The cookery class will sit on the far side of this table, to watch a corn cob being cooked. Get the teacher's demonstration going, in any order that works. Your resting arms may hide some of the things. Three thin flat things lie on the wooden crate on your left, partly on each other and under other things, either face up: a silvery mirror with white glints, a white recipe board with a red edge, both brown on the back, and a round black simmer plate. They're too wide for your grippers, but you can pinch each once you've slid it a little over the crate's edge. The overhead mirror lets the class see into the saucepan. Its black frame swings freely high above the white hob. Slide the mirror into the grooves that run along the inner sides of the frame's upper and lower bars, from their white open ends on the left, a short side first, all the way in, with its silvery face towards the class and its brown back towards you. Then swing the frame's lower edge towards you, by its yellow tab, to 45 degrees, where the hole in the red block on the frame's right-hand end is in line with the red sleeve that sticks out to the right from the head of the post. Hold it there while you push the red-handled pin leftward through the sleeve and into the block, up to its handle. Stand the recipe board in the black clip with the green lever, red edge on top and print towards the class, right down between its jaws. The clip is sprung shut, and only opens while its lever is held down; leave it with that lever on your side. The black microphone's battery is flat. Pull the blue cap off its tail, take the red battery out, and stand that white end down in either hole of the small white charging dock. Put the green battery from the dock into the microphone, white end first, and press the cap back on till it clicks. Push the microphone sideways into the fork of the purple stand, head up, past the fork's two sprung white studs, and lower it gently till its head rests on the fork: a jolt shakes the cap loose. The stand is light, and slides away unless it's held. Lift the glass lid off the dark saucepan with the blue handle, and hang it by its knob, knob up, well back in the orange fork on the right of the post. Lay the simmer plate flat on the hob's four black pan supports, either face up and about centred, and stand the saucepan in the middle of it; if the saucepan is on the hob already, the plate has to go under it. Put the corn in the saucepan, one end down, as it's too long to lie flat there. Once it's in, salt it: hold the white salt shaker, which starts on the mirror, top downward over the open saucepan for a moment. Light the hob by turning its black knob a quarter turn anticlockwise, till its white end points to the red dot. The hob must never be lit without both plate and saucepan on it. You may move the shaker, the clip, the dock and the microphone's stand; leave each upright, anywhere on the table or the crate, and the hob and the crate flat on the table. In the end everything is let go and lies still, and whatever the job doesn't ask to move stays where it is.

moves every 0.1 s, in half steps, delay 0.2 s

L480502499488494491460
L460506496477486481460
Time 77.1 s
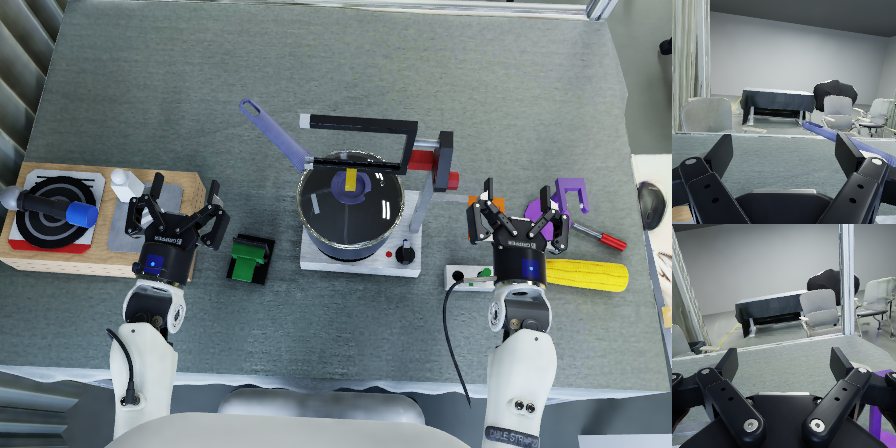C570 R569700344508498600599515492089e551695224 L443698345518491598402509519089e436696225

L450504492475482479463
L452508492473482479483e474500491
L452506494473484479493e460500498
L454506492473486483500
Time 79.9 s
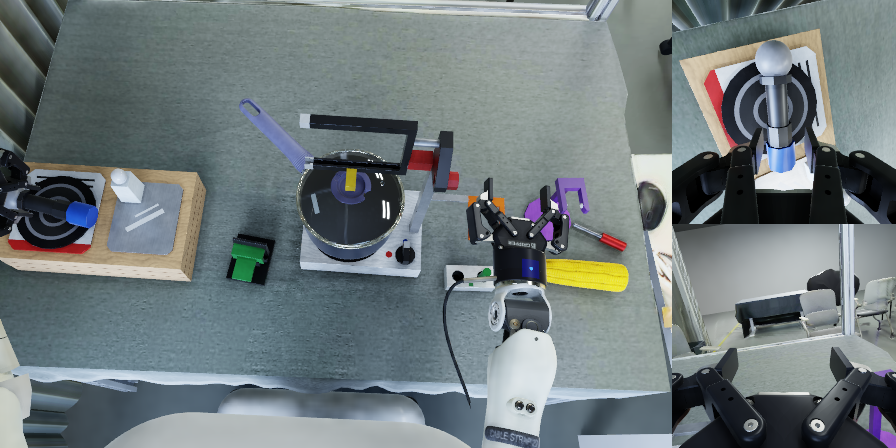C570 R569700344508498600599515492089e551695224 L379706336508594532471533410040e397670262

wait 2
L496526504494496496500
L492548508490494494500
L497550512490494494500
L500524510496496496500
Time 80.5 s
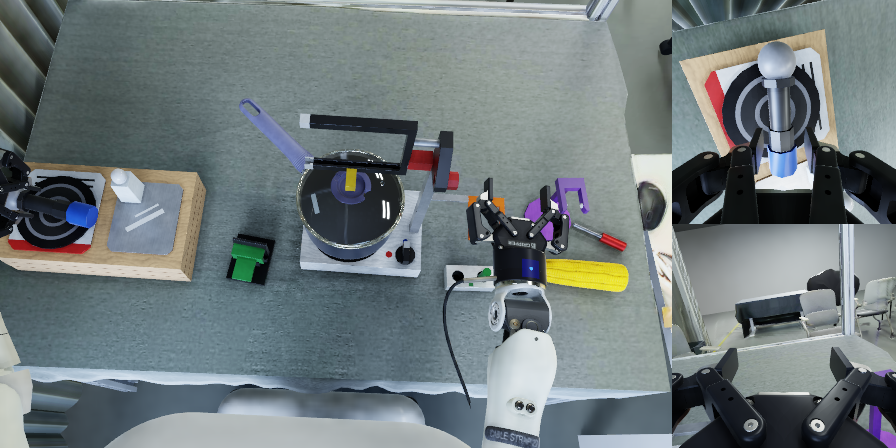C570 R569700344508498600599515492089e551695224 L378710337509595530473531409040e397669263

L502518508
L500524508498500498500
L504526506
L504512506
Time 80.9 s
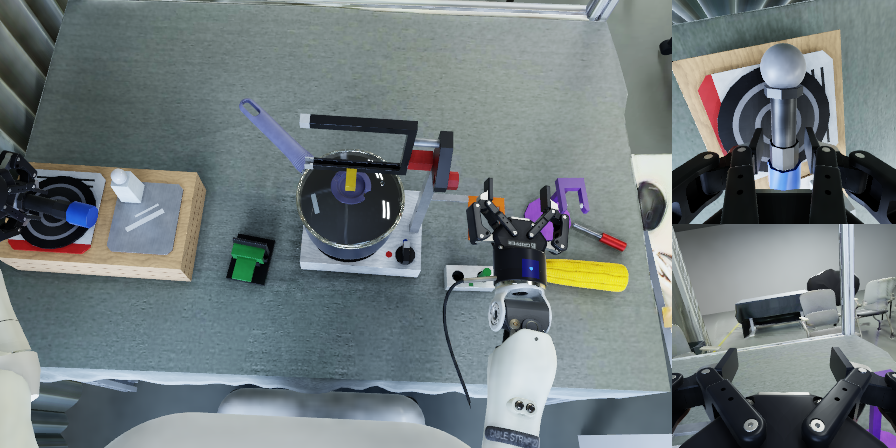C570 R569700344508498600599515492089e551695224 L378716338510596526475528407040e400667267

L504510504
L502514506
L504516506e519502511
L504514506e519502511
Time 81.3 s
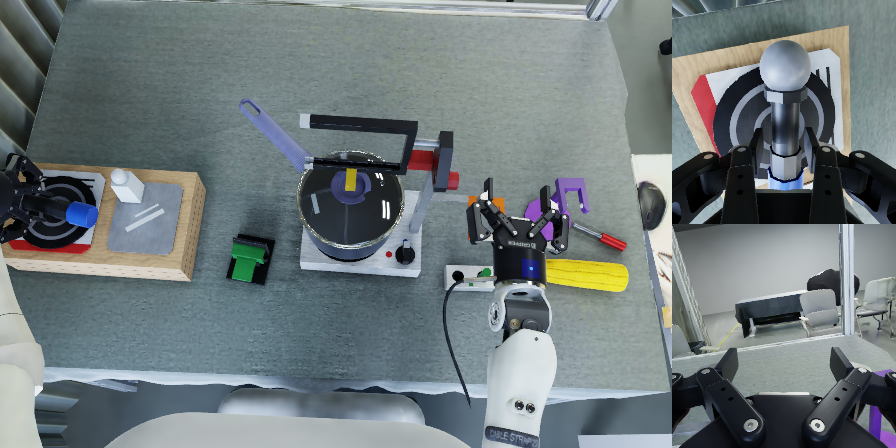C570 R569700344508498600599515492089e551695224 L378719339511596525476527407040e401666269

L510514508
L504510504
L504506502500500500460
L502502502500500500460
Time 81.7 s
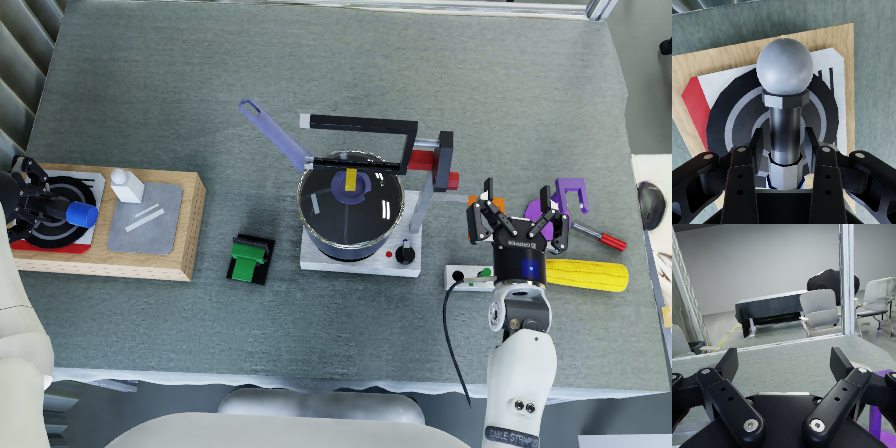C570 R569700344508498600599515492089e551695224 L378722340511596525476527407040e404666271

L500500502500500500474
L500502502500500500474
L500502500500500500474
hold
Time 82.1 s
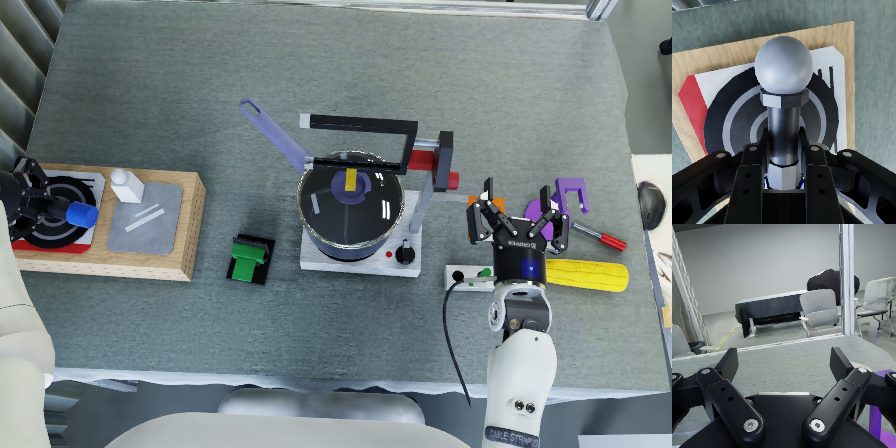C570 R569700344508498600599515492089e551695224 L379723340511596525476527407026e404666271

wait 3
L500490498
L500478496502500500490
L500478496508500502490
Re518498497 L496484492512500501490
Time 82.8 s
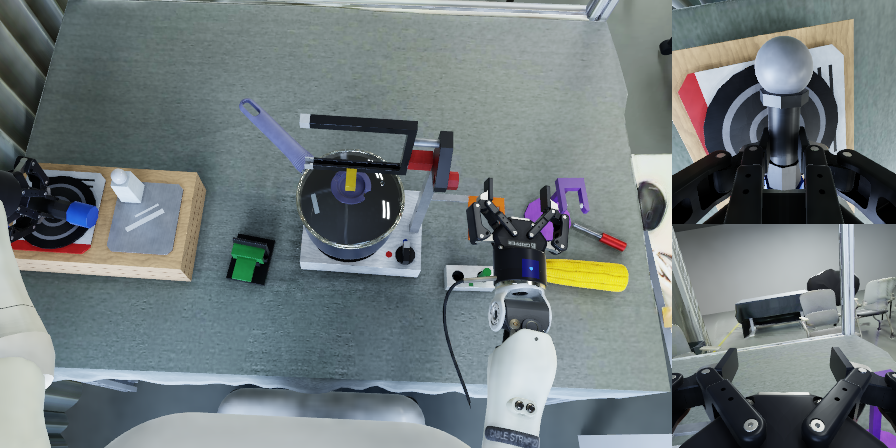C570 R569700344508498600599515492089e551695224 L379721340512596526476528407026e404667270

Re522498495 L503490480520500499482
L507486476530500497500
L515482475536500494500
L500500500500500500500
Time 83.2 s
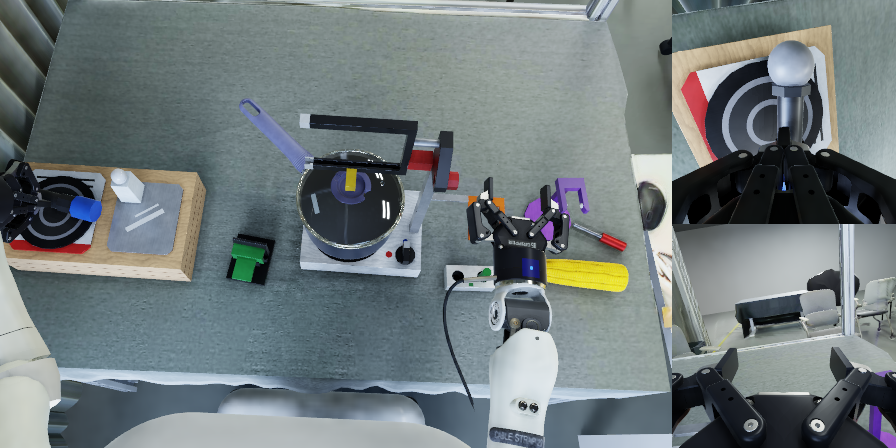C570 R569700344508498600599514492089e553695224 L379716339512591539476540412000e404673264

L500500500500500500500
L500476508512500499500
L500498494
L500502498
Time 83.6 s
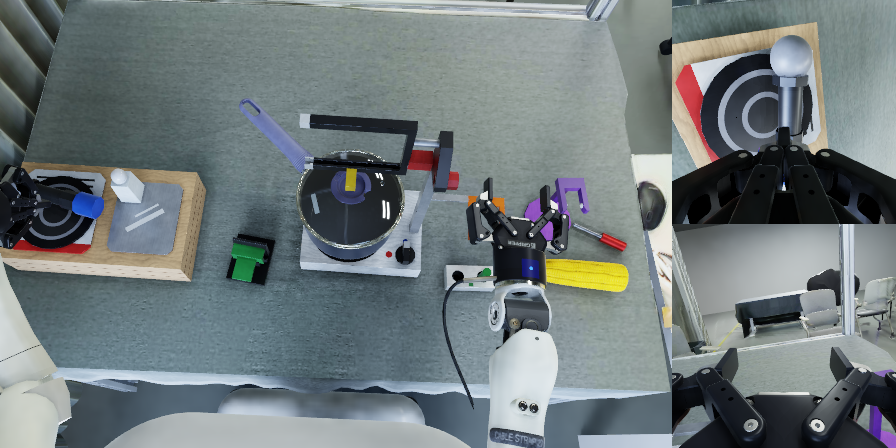C570 R569700344508498600599515492089e553694224 L380714338513587547476549416000e405677259

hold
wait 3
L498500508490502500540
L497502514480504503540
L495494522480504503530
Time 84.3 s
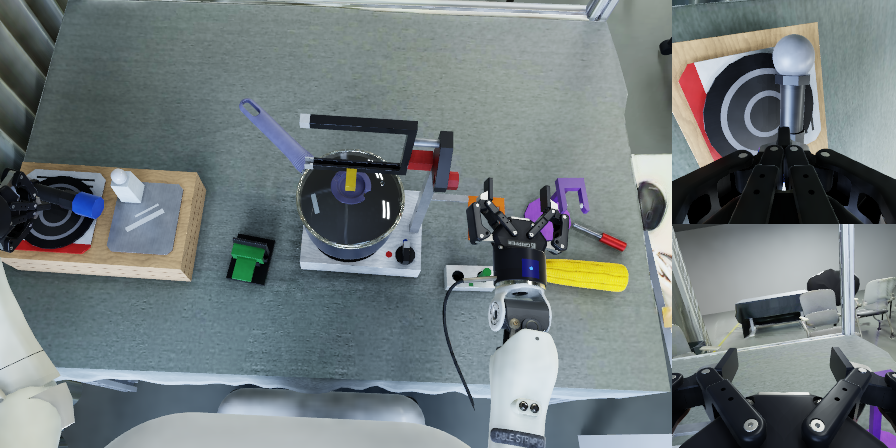C570 R569700344508498600599515492089e553694224 L381715338513587547476548416004e405678259

L497492522480502501510
L497492520478502501500
L497492522478504503500
L501502520488504501500
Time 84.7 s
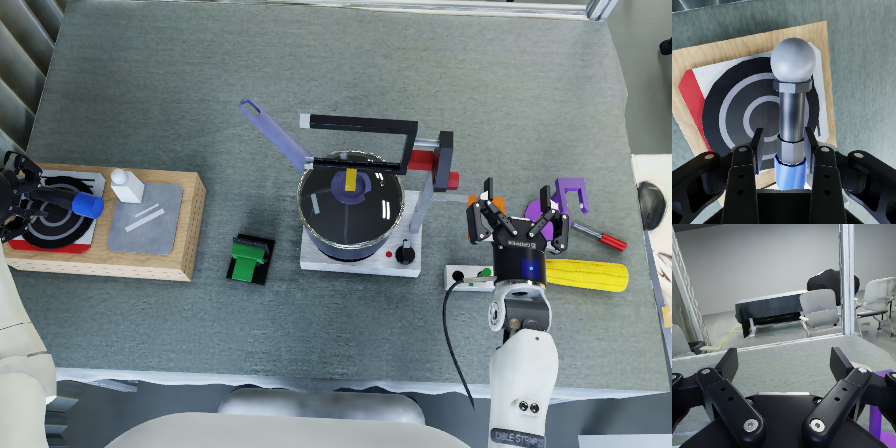C570 R569700344508498600599515492089e553694224 L380715341513594532474534410039e403670267

L503512516
L504520508
L506518508
L506514508
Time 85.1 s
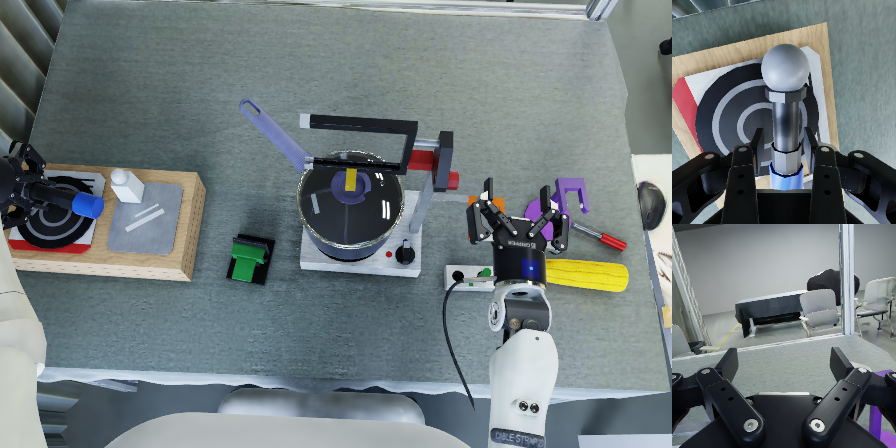C570 R569700344508498600599515492089e553694224 L379717343512596524472527408039e403662274

L504508506
L504508506
L504510506
L506510506e510498508
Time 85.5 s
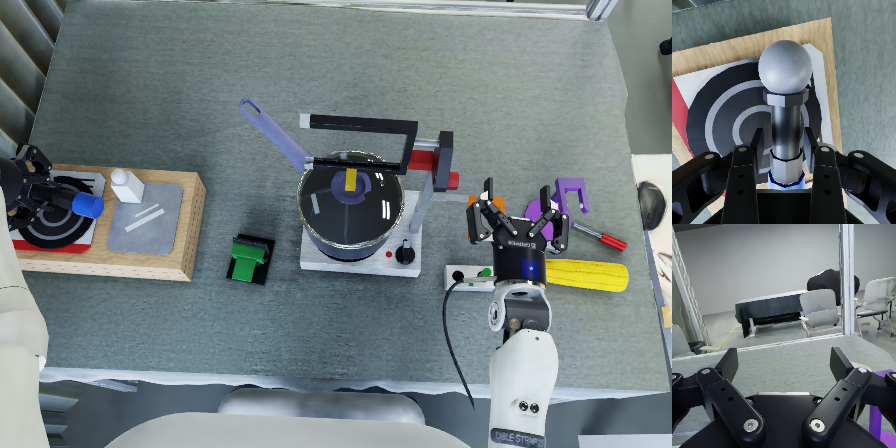C570 R569700344508498600599515492089e553694224 L380721344512596524472527408039e404660275

L504510506
L506506506502500498461
L504500504502500500461
L502500502500500500474
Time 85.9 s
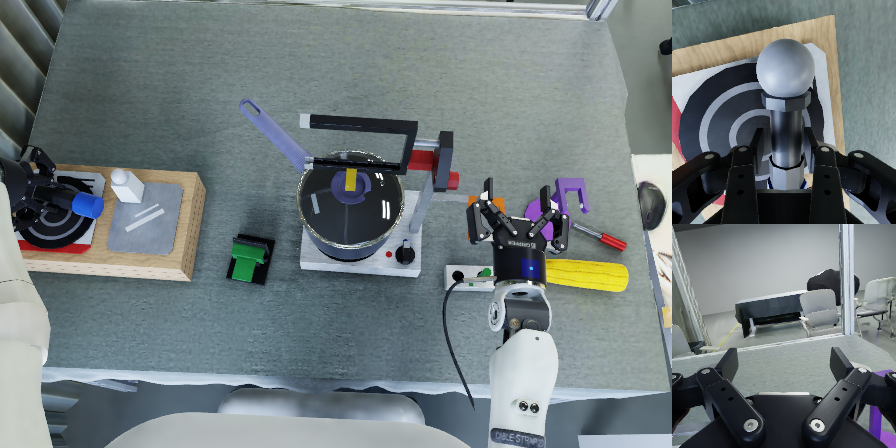C570 R569700344508498600599515492089e553694224 L380723345512596524472527408032e405659277

L502500500500500500474
L502500500500500500474
hold
hold
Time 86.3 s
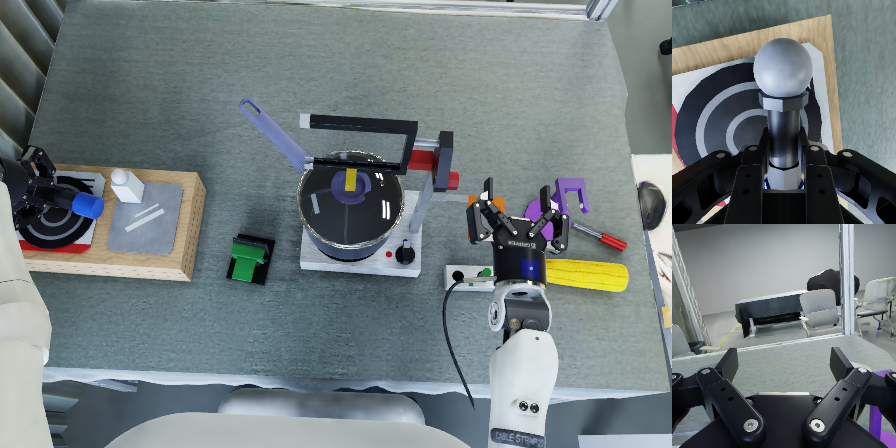C570 R569700344508498600599515492089e553694224 L380723345512596525472528408026e405659277

hold
hold
R481494477494486494467 L500488498
R462488454487472489467 L500478496
R474496465492480492477 L498484498
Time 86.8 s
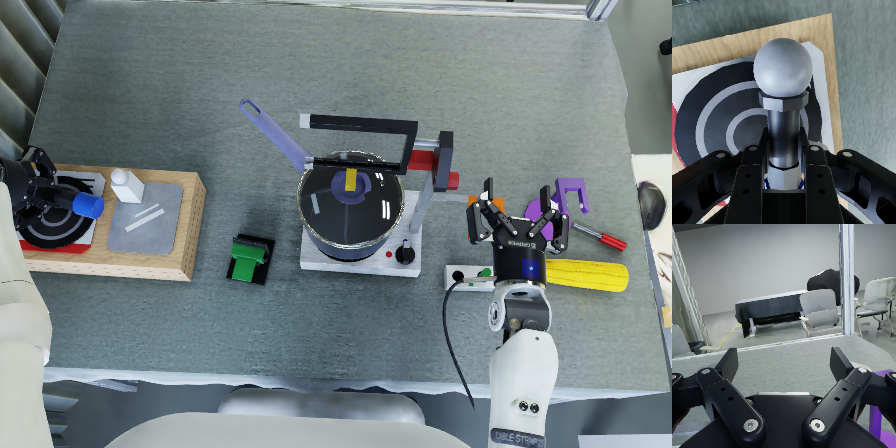C570 R568699343506499600599514494084e554694223 L381723345513596525472527408026e405660277

R474498465492480492494 L498490496508500500490
R460492454487472489500 L500488492512500499490
R476494465492482490500 L498496492508500500490
R474494463492480492500 L501490486518500499490
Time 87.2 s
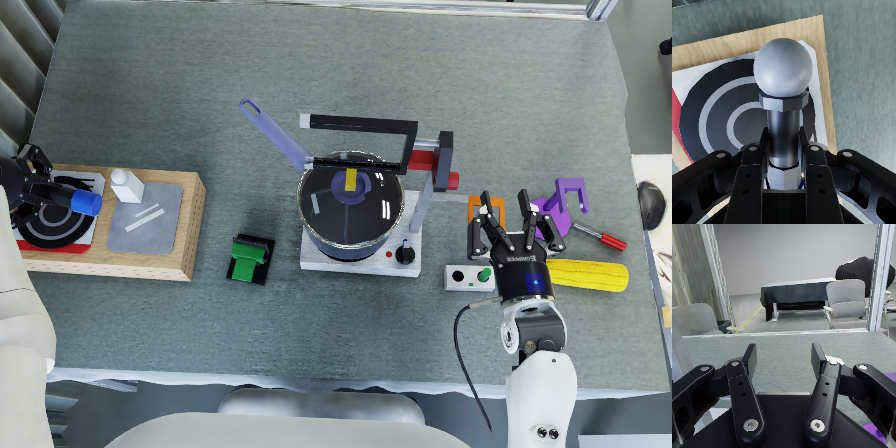C570 R561697335489506599599508510056e560694215 L381719345513595528472531409026e405664274

R458492452486470491500 L503476482532500499490
R474496465492480490500 L501492480520498501490
R474494465492480490500 L513494479520500497490
R460492452487472489500 L529480483532500491490
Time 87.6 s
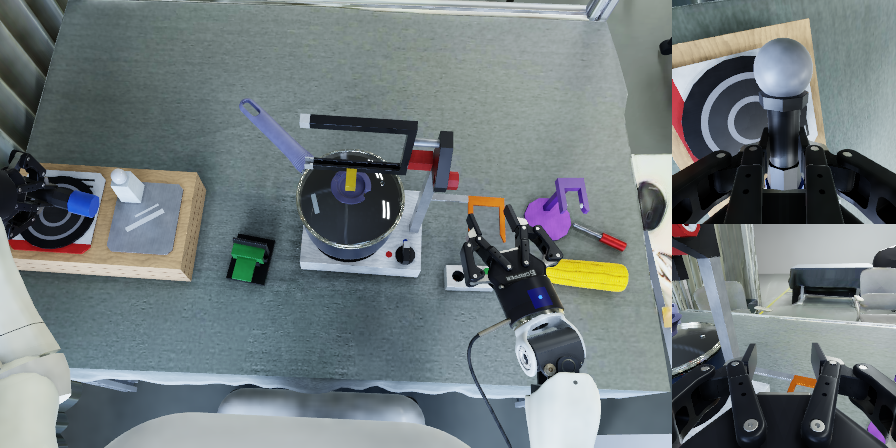C570 R555696327474515595596503526056e566691209 L381716342513590542473544414026e407674265

R476492465492480492500 L517492481520500495490e529538467
R479496469492482492500 L535502484512498491490
R470494461490478490500 L562494491517500481490
R472494463492480490500 L562500489515500481490
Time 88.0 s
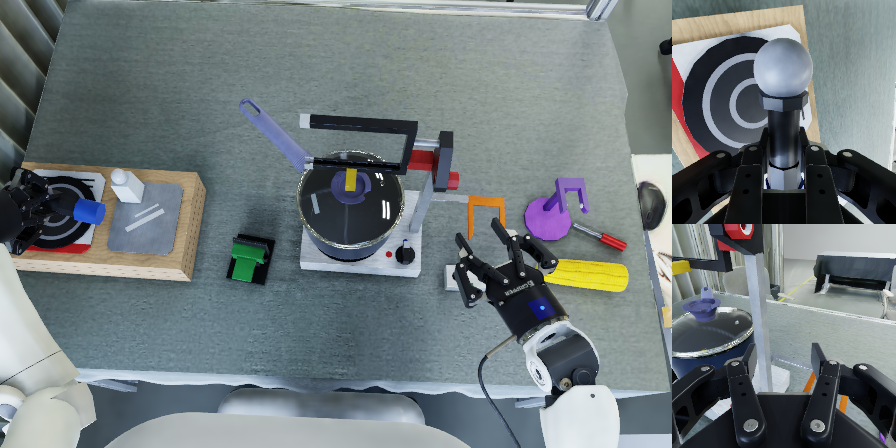C570 R549694320461523589591500540056e572688205 L386713339517582555475557422026e412682257

R472494465492480492500e544476494 L557500487513500483490
R470494461490476492500e550470498 L566498489515500481490
R472494461489476488500 L569500487515500479490
R470494461491478488500 L567500487515500479490e542524464
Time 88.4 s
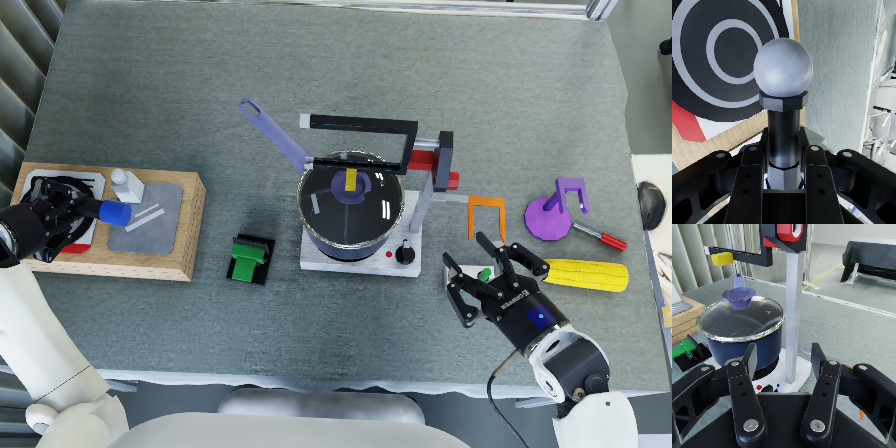C570 R543692312449531580584499554056e579685204 L399713337527572563483568429026e421687253

R468492461492478490500 L570500489517498479490e542522460
R470492461490478492500e546466508 L565502485515498481490
R474492465492478490500e549464514 L569502485513500481490
R476492467491478488500 L569498485513500479490
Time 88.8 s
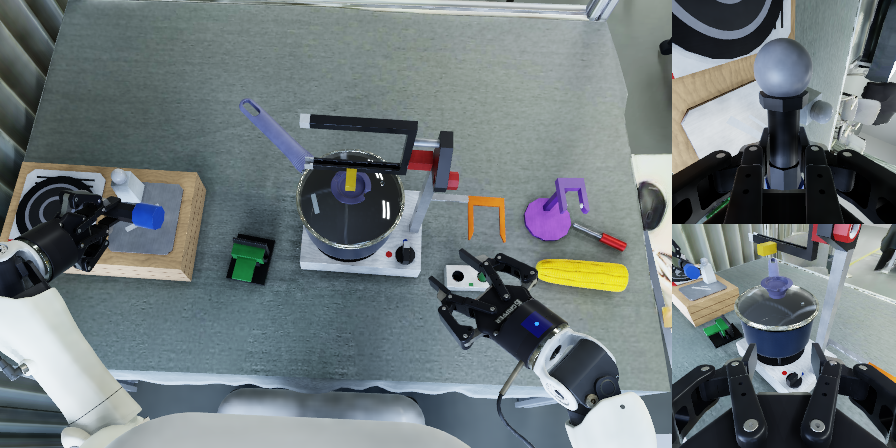C570 R536691304439540569574498567056e587680204 L413712335537560571495578437026e431691246

R474492467492480492500 L571498485513500477490e542510462
R479494477496484494500 L567498481509500478490e534510458
R490496490500492496500e517486511 L537504482501500488490
R498496500e510490508 L512500493
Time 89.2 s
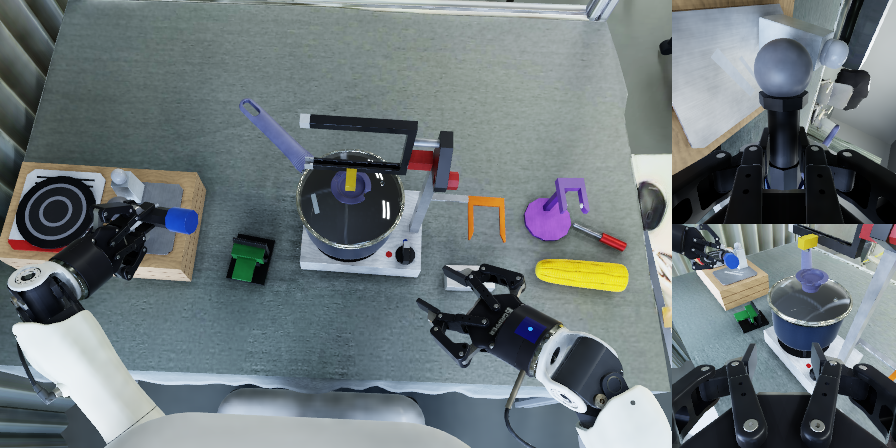C570 R531690297432547556564499577056e594674206 L427712333546546576508583445026e440694241

hold
hold
hold
L500498500e500500498
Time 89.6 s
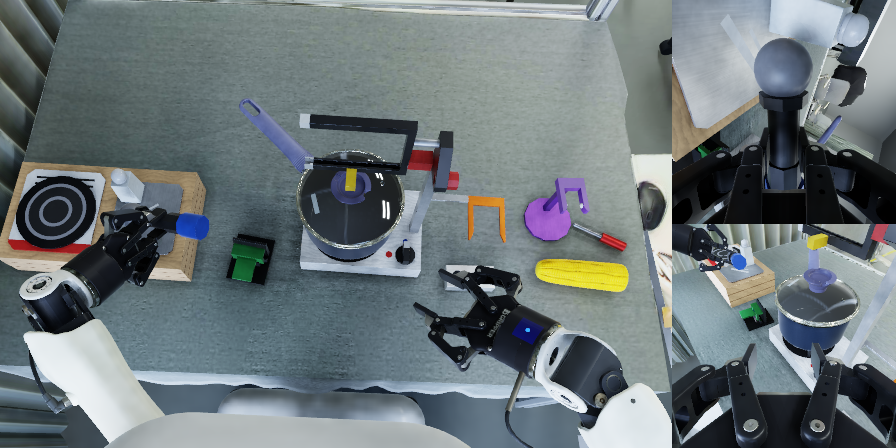C570 R530690296432548555562499578056e595673207 L431712331547544576511583445026e443694238

L504496502502502500490e498500496
L512492503504504498490e494502494
L516488503508504498490e492502490
L520486501508506496490e489504488
L526484501510508494490e487504487
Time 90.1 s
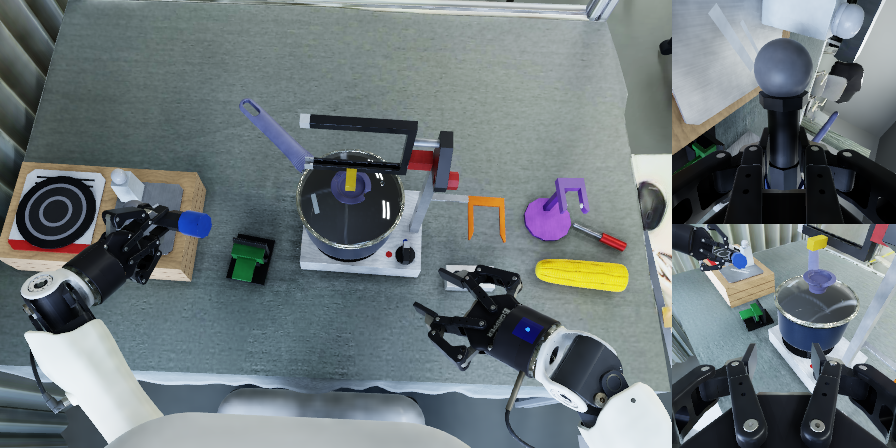C570 R530689296432548555562498579056e595673207 L432711332549542577511584447026e442694237

L530480503512508491490e483504485
L536480498512508489490e483504481
L540480494509510488490e481504479
L544480490509512486490e479504479
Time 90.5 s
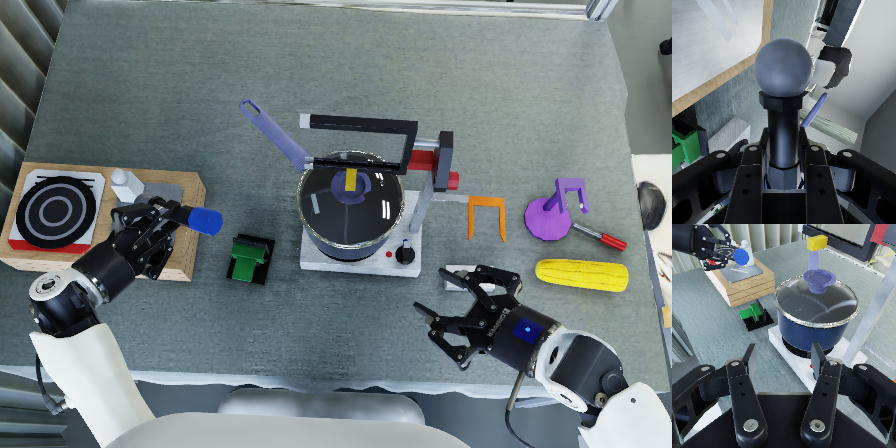C570 R530689296432548555562498579056e595673207 L438706332555532577514587453026e440695234

L546480488509512484490e477504477
L549482484505510480490e477504473
L551484478503510478490e477502471
L551486474501512476490e475502471
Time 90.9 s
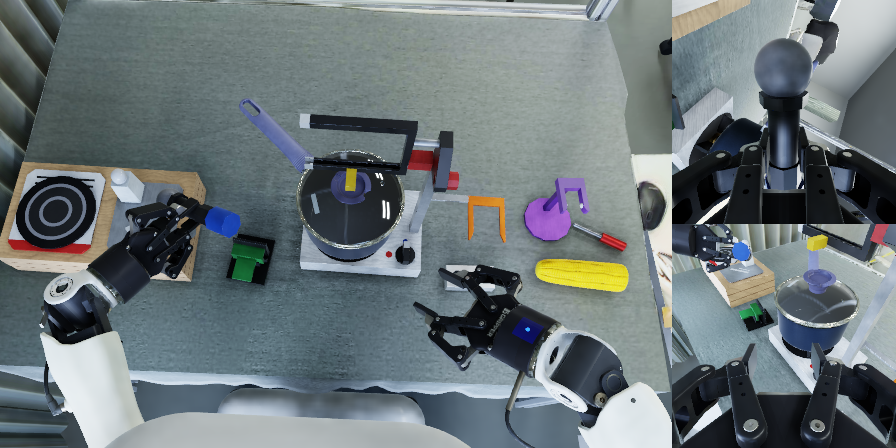C570 R530689296432548555562498579056e595673207 L448701331564519574523588458026e436696230

L549488470497512474490e475500471
L549492466493512474490e475500471
L548496462491510472490e475500469
L546498460487510471490e474498467
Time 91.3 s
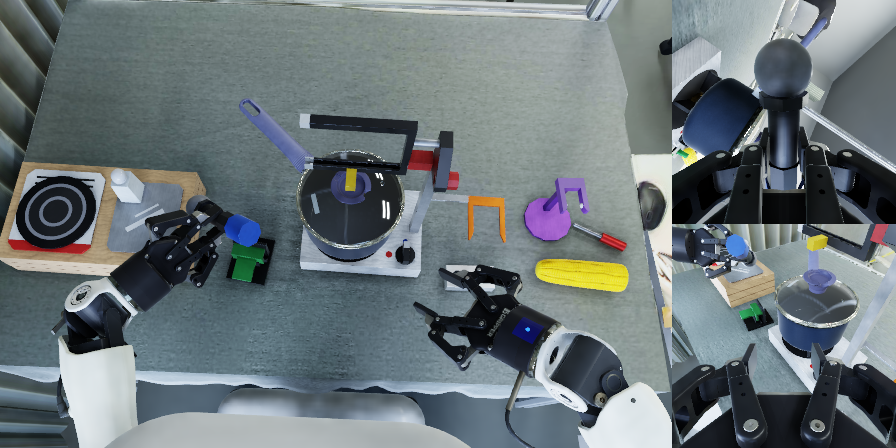C570 R530689296432548555562498579056e595673207 L459697325572505569536582456026e431696224

L542504458483510471490e475496469
L540506458481510471490e475496469
L536512456477508471490e477496469
L534516456473508471490e477494469
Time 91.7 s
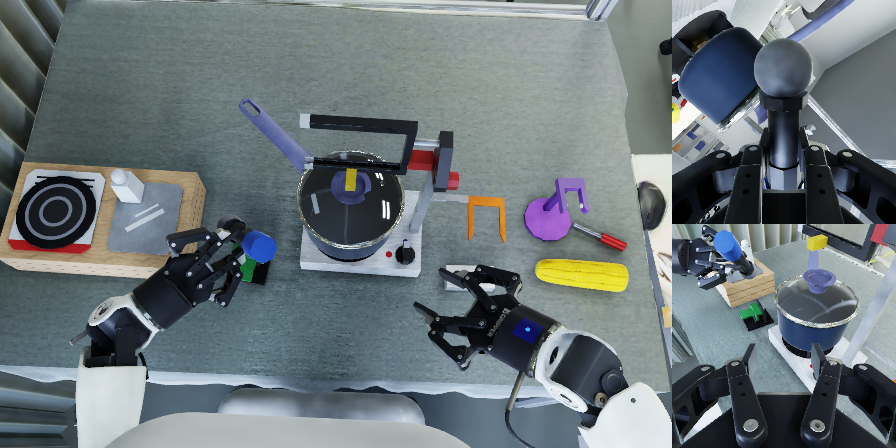C570 R530689296432548555562498579056e595673207 L468696318577495564550567445026e426696218

L532518455471508473490e477494471
L528522457471508475490e479492473
L526522457471506477490e481492473
L522524459471506481490e481492475
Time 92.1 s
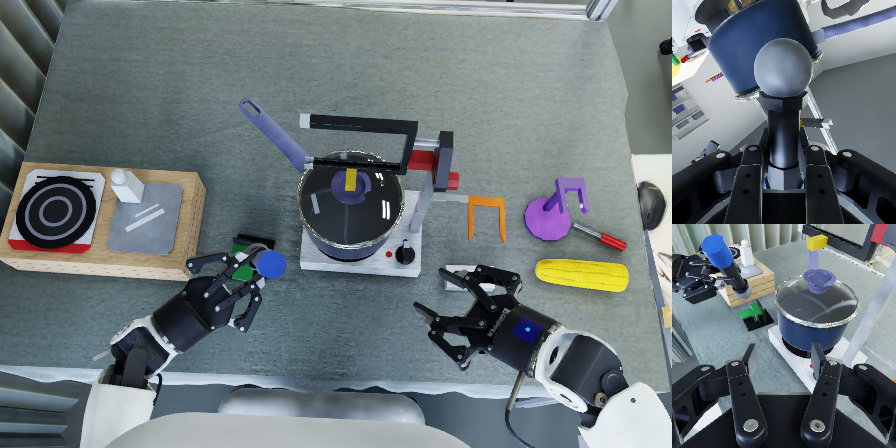C570 R530689296432548555562498579056e595673207 L475698309579490561559543431026e422695213

L520522459471506481490e483492477
L518522463473506483490e485492481
L516520465475506487490e487494483
L513518471479504489490e487494487
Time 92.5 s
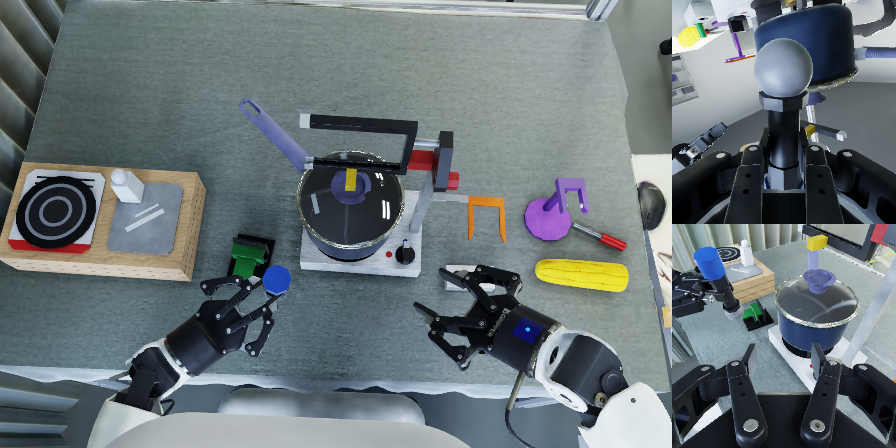C570 R530689296432548555562498579056e595673207 L479702301580490559560518422026e418693208

L511514475484502491490e489494488
L507512484488502495490e494496492
L504508490494502498490e496498496
L502502496e498498498
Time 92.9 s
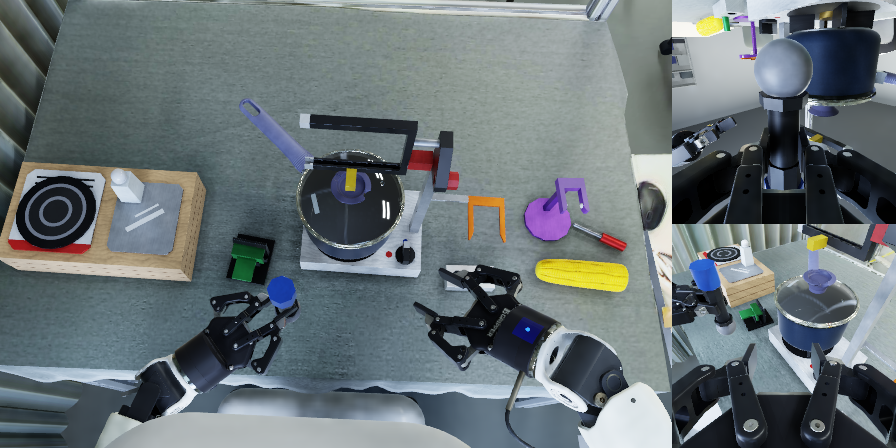C570 R530689296432548555562498579056e595673207 L482705296581492559559502419026e416692205

hold
hold
hold
hold
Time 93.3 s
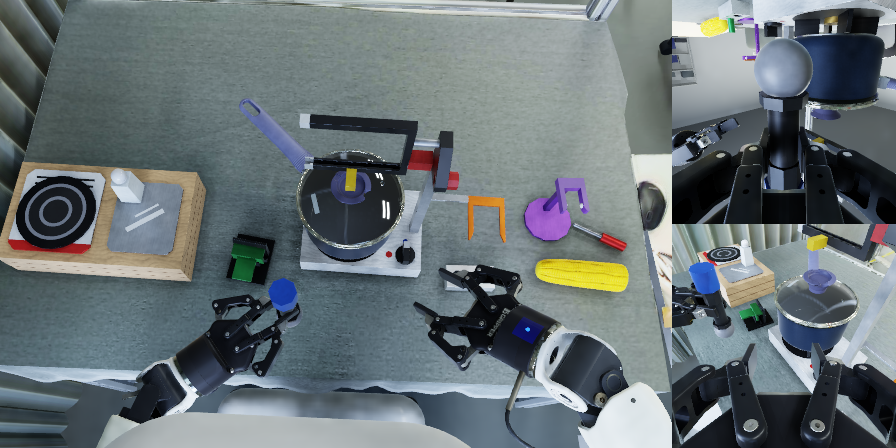C570 R530689296432548555562498579056e595673208 L482706295581493558559500419026e416692206

R482500495498500500500 L528504505500506500490
R466500492496500498500 L558510509500510500490
R453496488 L575508515500512498490
R472496493 L544500510500508498490
R484498497 L545500512502508500490
R488500501 L559508513502510500490
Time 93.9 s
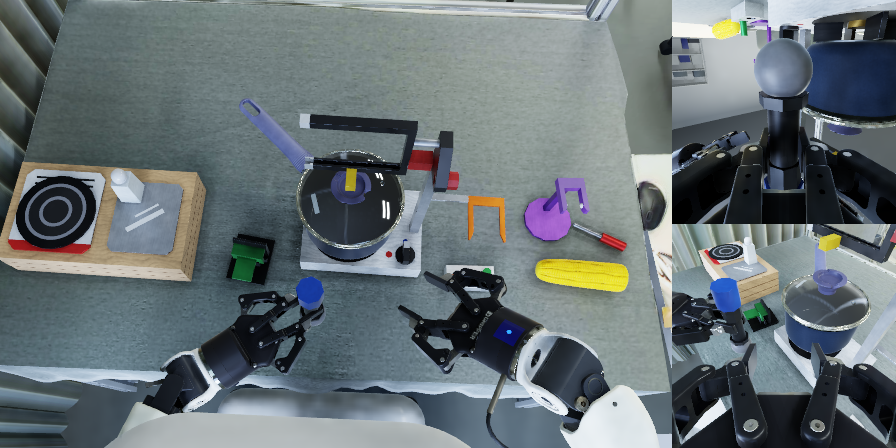C570 R524690295432550554562499578056e593675209 L492708296584493553553500415026e421694211

R486500501498500500500 L569504515502512498490
R490500500 L547500512500508498490
R488502503 L537498510500506500490
R488506505 L536502508500506500490e506500534
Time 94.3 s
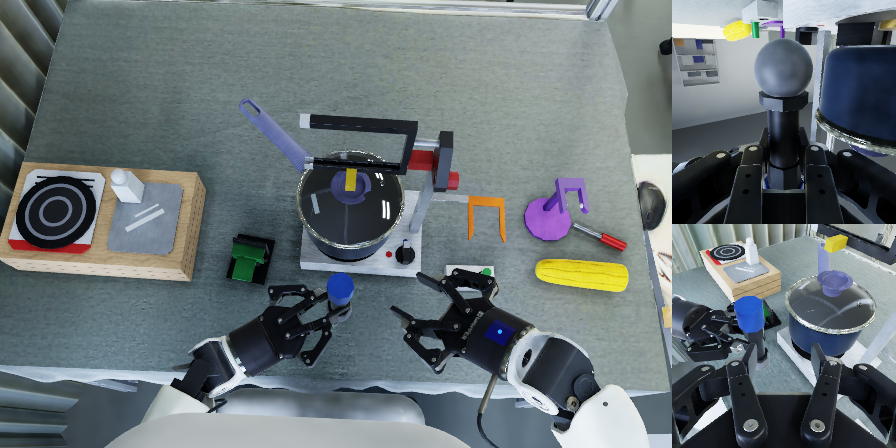C570 R522690295433550554562499578056e591677210 L503710299588493547548500412026e426696217

R490506504 L536500508502506498490e504500536
R492504504 L526502507502506500490
R492504504 L520502507
R494504502 L520498505502504500490
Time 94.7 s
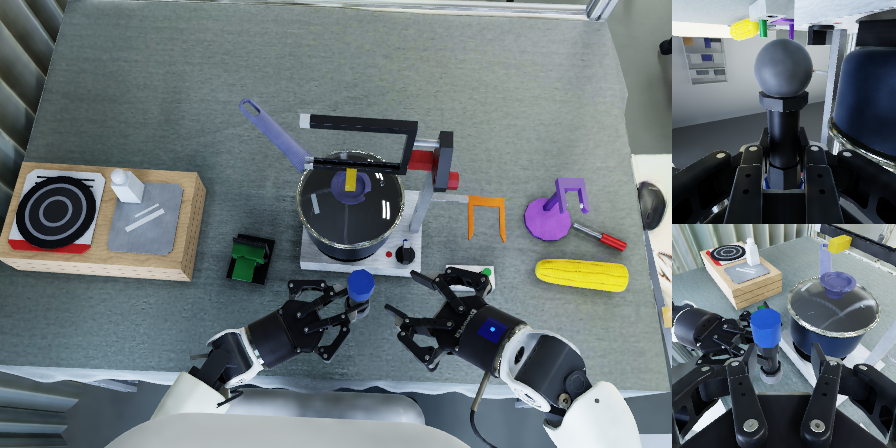C570 R520691296432550554562499579056e590678211 L510710300590493544544499410026e428696223

R496502502 L518498505
R496502502 L516498505
R494504502 L516498503500502500490e497498522
R494504502 L516498505500504500490e493496524
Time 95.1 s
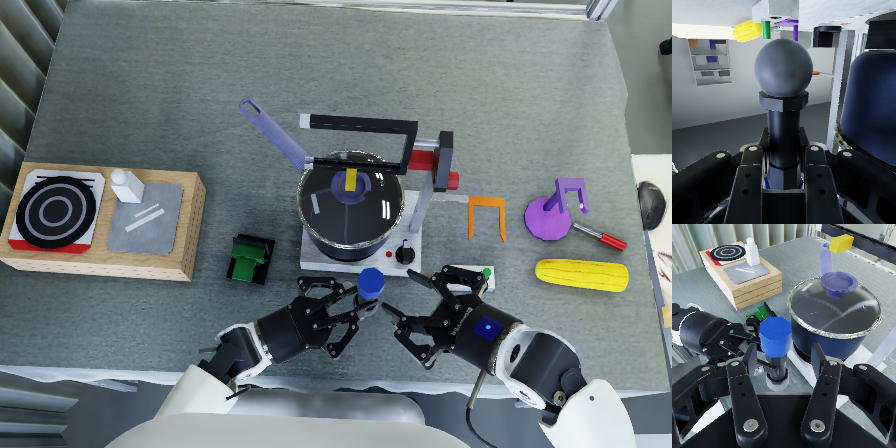C570 R519691297432550554562499579056e589679212 L513711300591493542542500409026e429696226

R496502502 L508502504
L502500504
hold
hold
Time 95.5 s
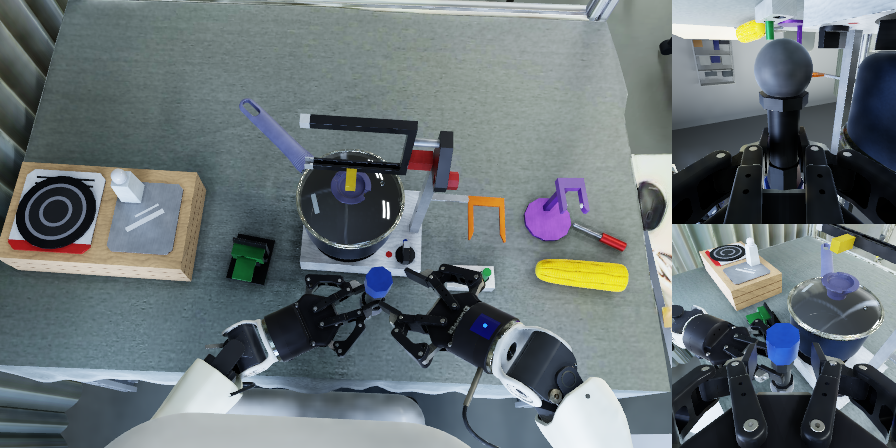C570 R519692297432550554562499579056e588680213 L516711301591493540540500408026e429696228

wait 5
R490508506
R481514513
R479512515500498502500
R486506511
R490504508
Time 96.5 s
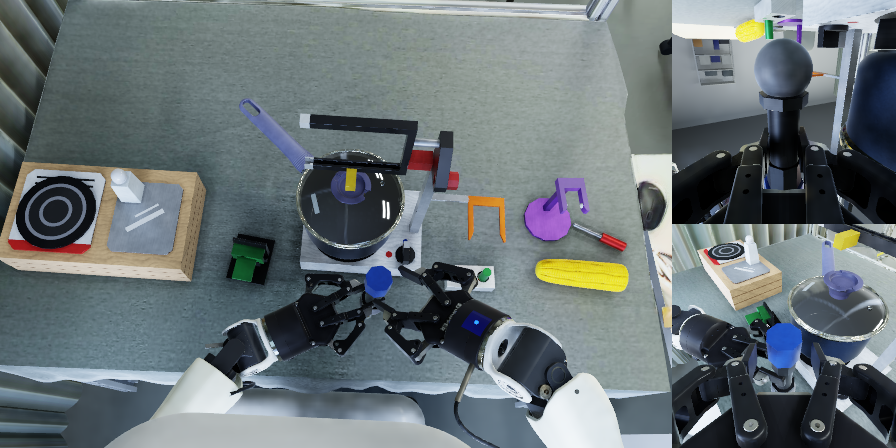C570 R516694299432550554562500578056e586681214 L516711301591493540540500408026e429696229

R488504507502498500500
R486506507
R488506507500496502500
R488506507
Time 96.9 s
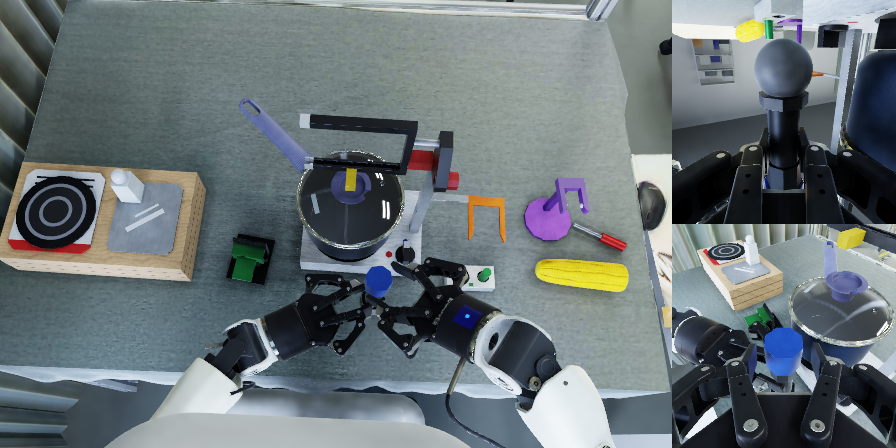C570 R514695300432550553561499579056e584682216 L516711301591493540540500408026e429696229

R488504509
R492502504
R496500502502500500460
R498500500502500500460
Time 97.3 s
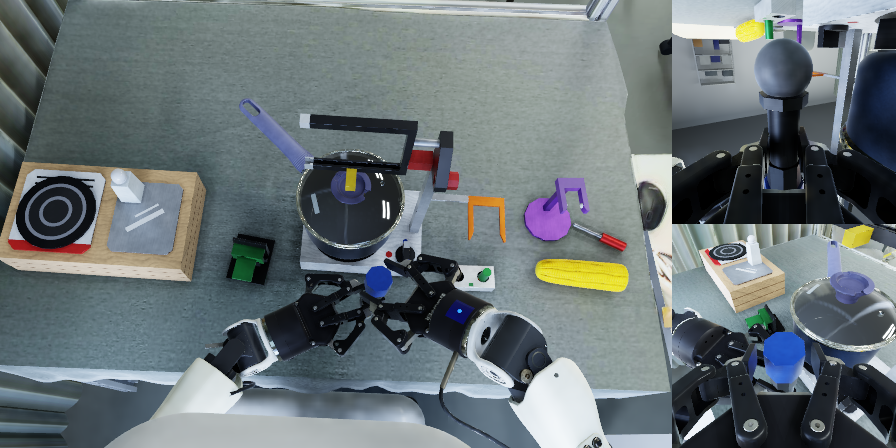C570 R512696302431550552560500580056e583683218 L516711301591493540540500408026e429696229

R498500498500498502460
R500500498500498502464
R500498498500500500464
R500498500500500500464
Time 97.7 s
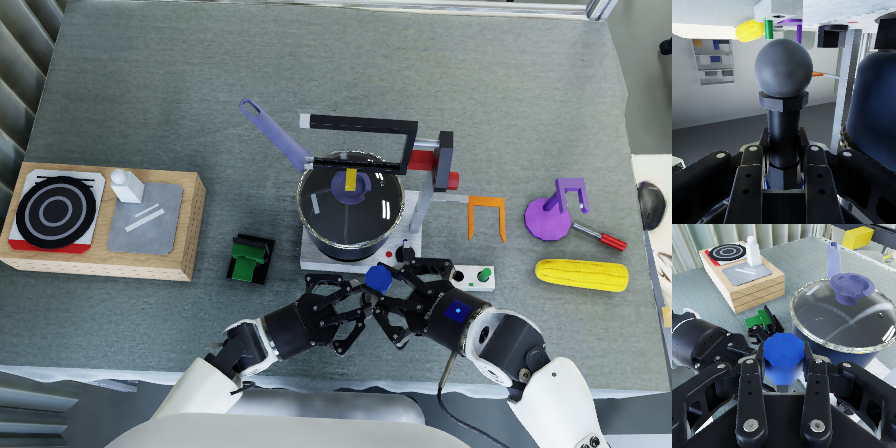C570 R512697302431549552560499580037e583684218 L516711301591493540540500408026e429696229

hold
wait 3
R500494500
R500488500
R500468500
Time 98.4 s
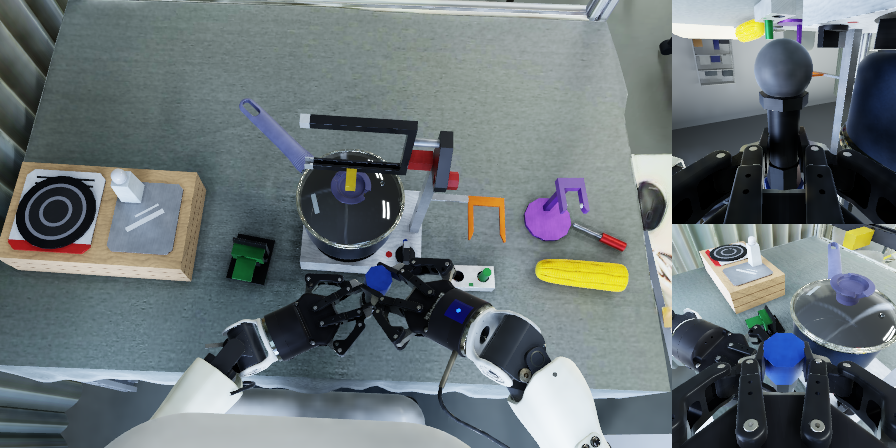C570 R512696302430549552560500580037e583683218 L516711301591493540540500408026e429696229

R500450500
R500448500
R504460502
R506472498500504500490
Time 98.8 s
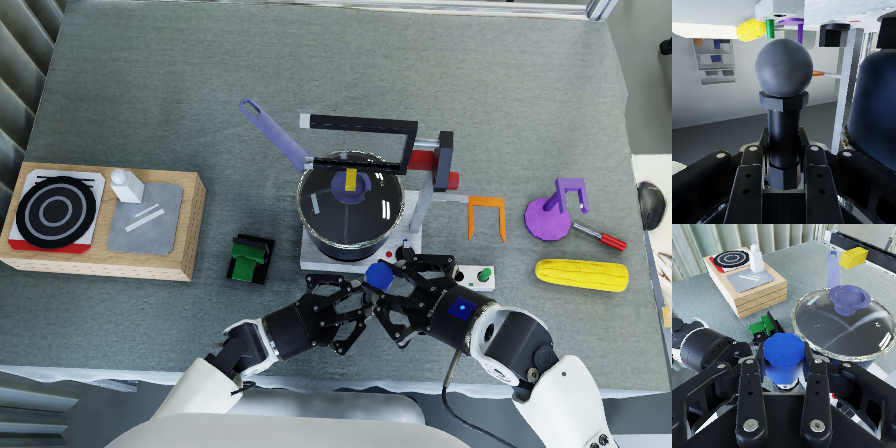C570 R512690301430549552560500580037e584683220 L516711301591493540540500408026e429696229

R510482494500506498490
R525492469500514498490
R540498450500522500490
R526506463498514500490
